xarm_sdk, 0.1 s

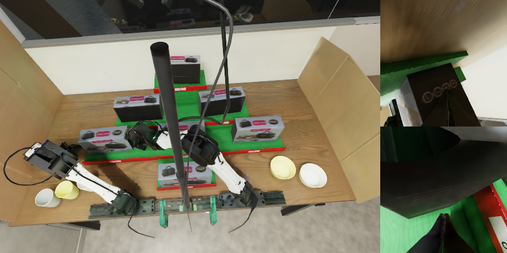R 344 264 65, 41 66 -63, 91 -30 28, 0. L 323 543 56, 66 -49 -57, 74 54 39, 0. Camera -188 -26 972, 54 -1 -84, -6 -100 -3
right.set_servo_cartesian([343.9, 264.3, 65.3, 155.9, -46.4, 89.5])
right.set_gripper_position(0)
left.set_servo_cartesian([322.7, 542.9, 56.0, 145.5, 46.1, 99.6])
left.set_gripper_position(0)

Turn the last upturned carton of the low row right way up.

right.set_servo_cartesian([347.8, 250.5, 37.5, 145.4, -35.1, 103.5])
left.set_servo_cartesian([320.7, 542.9, 57.1, 143.1, 39.2, 93.6])
